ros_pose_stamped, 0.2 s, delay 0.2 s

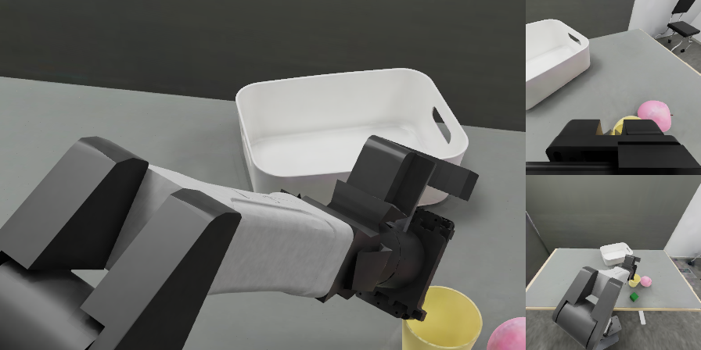R 216 -280 73, 41 -63 -66, -78 -62 11, 5. Camera -237 -38 665, 75 -14 -65, -19 -98 0
pose: {position: {x: 0.2160, y: -0.2796, z: 0.0729}, orientation: {x: 0.830, y: -0.377, z: 0.347, w: 0.221}}
gripper: {position: 0.0051}

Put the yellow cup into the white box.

pose: {position: {x: 0.2246, y: -0.2742, z: 0.1179}, orientation: {x: 0.836, y: -0.363, z: 0.351, w: 0.216}}
gripper: {position: 0.0000}
